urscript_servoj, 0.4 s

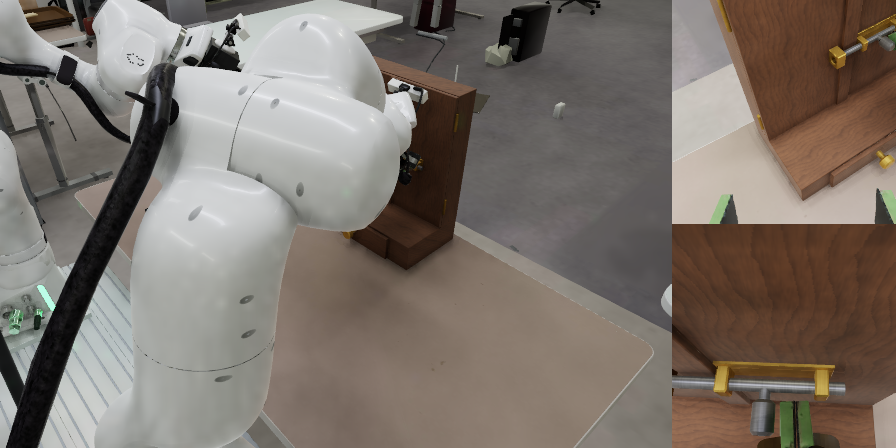R joints 9 10 19 -115 -57 159 70, 643 -79 193, 69 9 -72, 12 -99 0, 0. L joints -12 -28 -21 -149 -57 176 51, 498 162 291, 71 -40 -58, -49 -87 1, 82. Camera -81 -697 720, 54 61 -58, 75 -66 0
servoj([0.1535, 0.1815, 0.3361, -2.0076, -0.9934, 2.7821, 1.2234]) # right
rq_move(254) # right
servoj([-0.2112, -0.4949, -0.3679, -2.5934, -0.9979, 3.0692, 0.8950]) # left
rq_move(0) # left

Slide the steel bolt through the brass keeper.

servoj([0.1696, 0.1919, 0.3420, -1.9898, -0.9982, 2.7597, 1.2385]) # right
